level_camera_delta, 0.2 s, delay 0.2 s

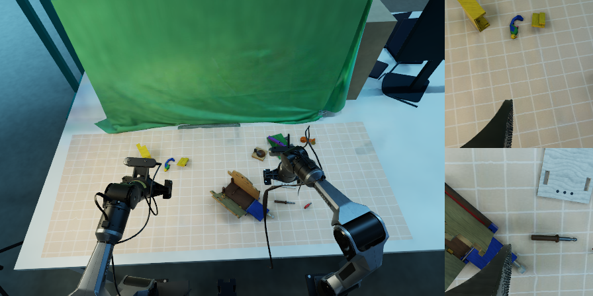R 202 885 452, 3 98 17, 100 -4 3, 99. L -232 775 386, 6 84 55, 99 0 -11, 97. Camera 1027, -2 83 56, 100 2 0

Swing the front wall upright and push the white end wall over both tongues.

R522540538489513506501 L500500500500500500501
